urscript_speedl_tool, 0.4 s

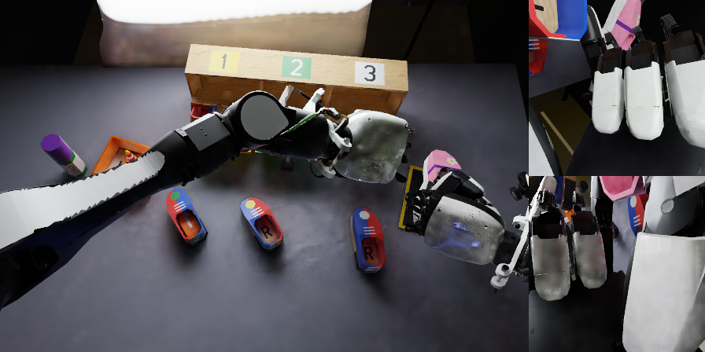R 284 605 241, 4 89 46, 98 6 -19, 38, tips 39 103 69, 43 40 74, 22 73 5, 37 71 -9, 48 71 -25. L 134 581 296, -1 99 -10, 99 0 -11, 37, tips 44 -103 71, 44 -39 74, 22 -72 11, 34 -72 -3, 47 -70 -18. Camera 726, 0 92 40, 100 0 0

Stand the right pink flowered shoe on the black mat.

speedl(in_tool([-0.027, 0.050, 0.051, -0.14, 0.13, 0.07]), a=5) # right
rq_move(199) # right
set_thumb([0.000, 0.000, 0.000]) # right
set_index([0.000, 0.000, 0.000]) # right
set_middle([0.000, 0.000, 0.000]) # right
set_ring([0.000, 0.000, 0.000]) # right
set_little([0.000, 0.000, 0.000]) # right
speedl(in_tool([-0.004, 0.000, 0.010, 0.00, 0.00, 0.00]), a=5) # left
rq_move(201) # left
set_thumb([0.000, 0.000, 0.000]) # left
set_index([0.000, 0.000, 0.000]) # left
set_middle([0.000, 0.000, 0.000]) # left
set_ring([0.000, 0.000, 0.000]) # left
set_little([0.000, 0.000, 0.000]) # left
